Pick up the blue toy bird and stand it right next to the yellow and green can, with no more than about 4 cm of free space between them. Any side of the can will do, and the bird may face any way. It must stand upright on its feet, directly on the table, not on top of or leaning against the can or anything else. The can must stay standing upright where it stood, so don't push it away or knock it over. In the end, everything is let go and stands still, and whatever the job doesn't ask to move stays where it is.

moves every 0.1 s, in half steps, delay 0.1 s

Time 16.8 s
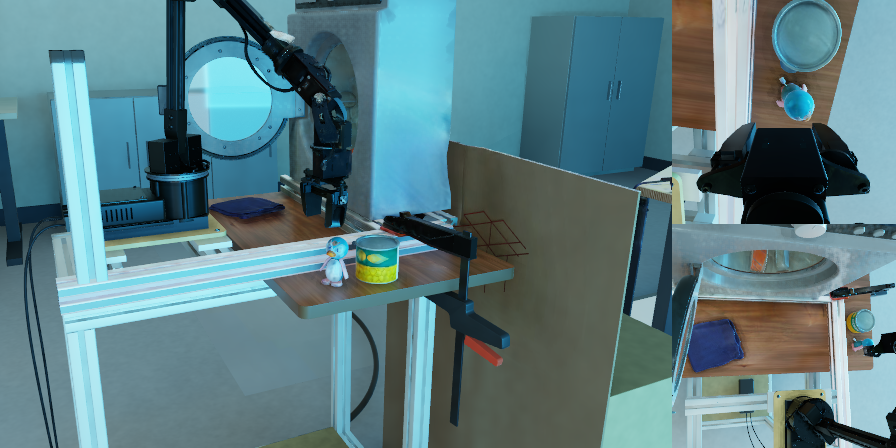C517 R496564466500600500445499584050

R497484512
R500494506
hold
R499502504
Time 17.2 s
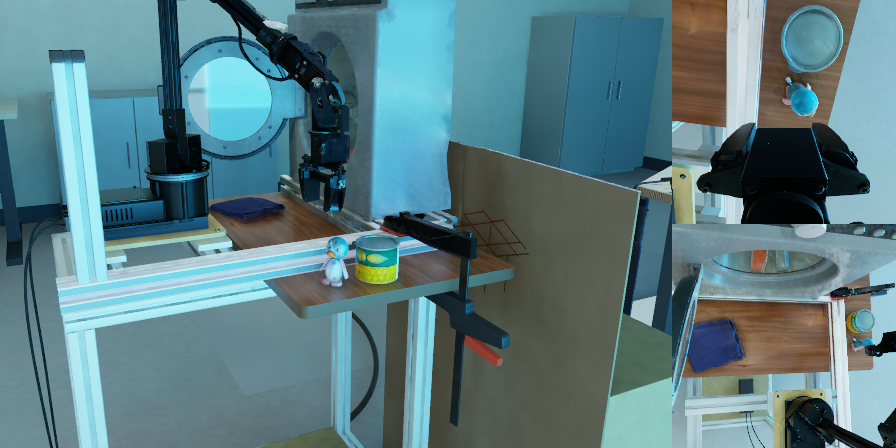C517 R496560468500600500445500583050

R499502504
hold
R501502504
hold
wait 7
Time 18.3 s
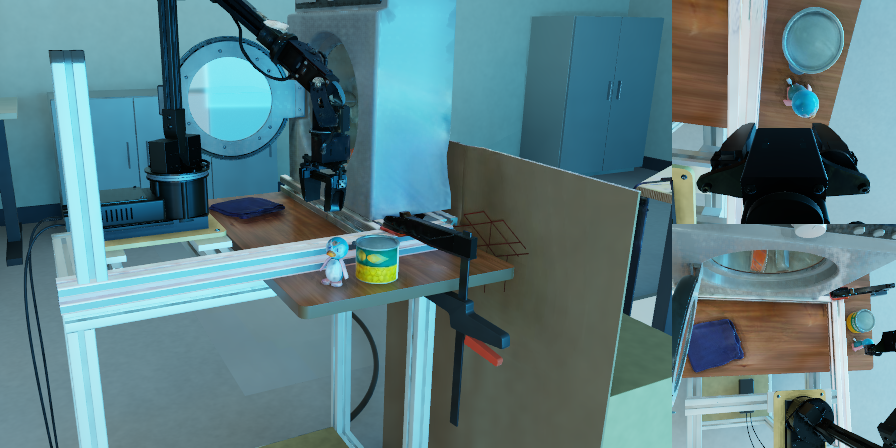C517 R496560469500600500445500583050

hold
hold
hold
hold
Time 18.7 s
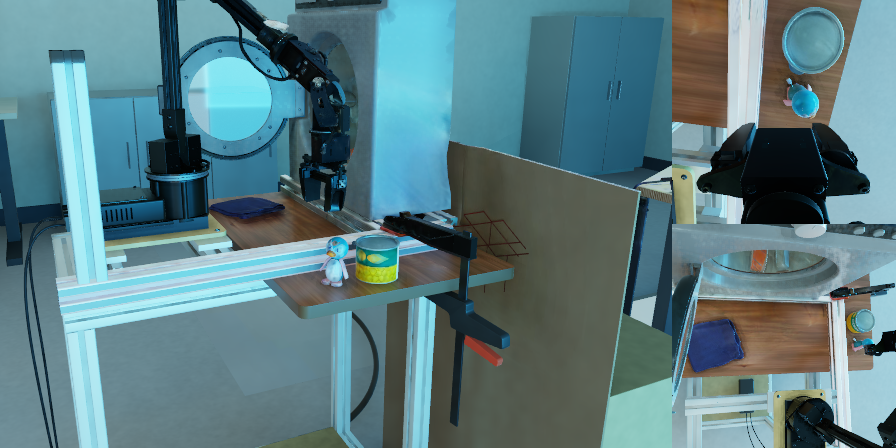C517 R496560469500600500445500583050

hold
hold
hold
hold
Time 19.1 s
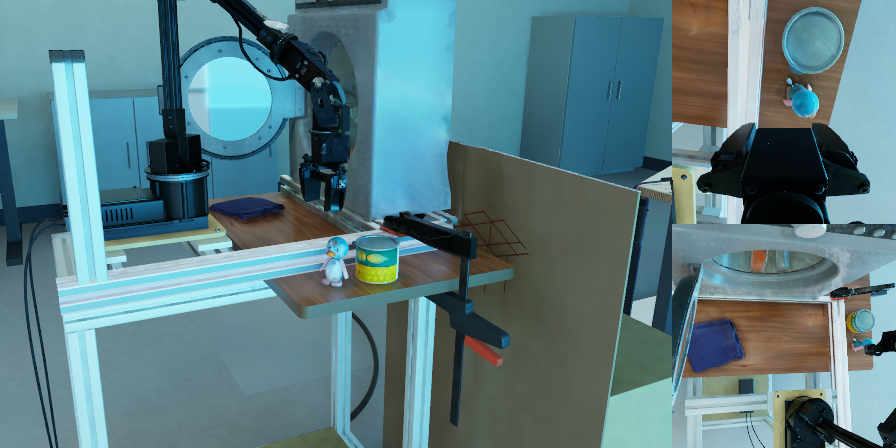C517 R496560469500600500445500583050

done
